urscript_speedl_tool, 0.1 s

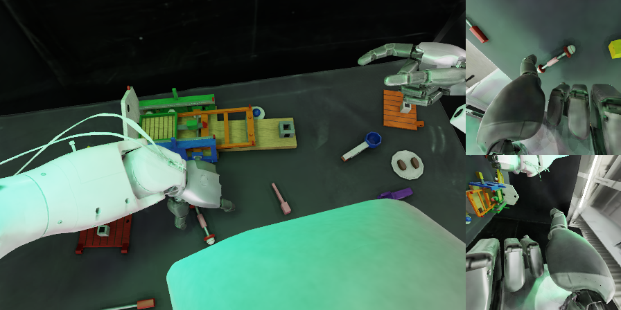R 246 487 367, -96 13 -23, 12 -56 -82, 81, tips -59 -49 200, -58 -147 201, -25 -78 97, -5 -81 92, 14 -86 82. L -70 746 206, -13 99 -5, 89 14 43, 88, tips -60 47 197, -61 150 197, -27 76 99, -5 78 94, 13 84 84. Camera 799, 0 91 42, 100 0 0

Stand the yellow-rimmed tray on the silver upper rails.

speedl(in_tool([0.000, 0.000, 0.000, 0.00, 0.00, 0.00]), a=5) # right
rq_move(31) # right
set_thumb([0.000, 0.000, 0.000]) # right
set_index([0.000, 0.000, 0.000]) # right
set_middle([0.000, 0.000, 0.000]) # right
set_ring([0.000, 0.000, 0.000]) # right
set_little([0.000, 0.000, 0.000]) # right
speedl(in_tool([0.166, -0.048, -0.120, -0.33, -0.15, -1.26]), a=5) # left
rq_move(14) # left
set_thumb([0.000, 0.000, 0.000]) # left
set_index([0.000, 0.000, 0.000]) # left
set_middle([0.000, 0.000, 0.000]) # left
set_ring([0.000, 0.000, 0.000]) # left
set_little([0.000, 0.000, 0.000]) # left
